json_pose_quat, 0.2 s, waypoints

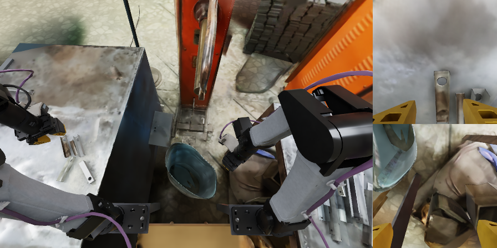R 218 -200 -124, 0 0 -100, 65 -76 0, 73. L 253 483 47, 1 1 -100, 51 -86 -1, 39. Camera 57 5 560, 43 1 -90, 1 -100 -1
{"right": {"position": [0.218, -0.200, -0.124], "rotation": [0.000, -0.939, -0.344, 0.000], "gripper": 0.073}, "left": {"position": [0.253, 0.483, 0.047], "rotation": [0.005, -0.964, -0.264, -0.007], "gripper": 0.039}}

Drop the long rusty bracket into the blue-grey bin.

{"right": {"gripper": 0.074}, "left": {"position": [0.256, 0.481, 0.017], "rotation": [0.000, -0.964, -0.266, 0.003]}}
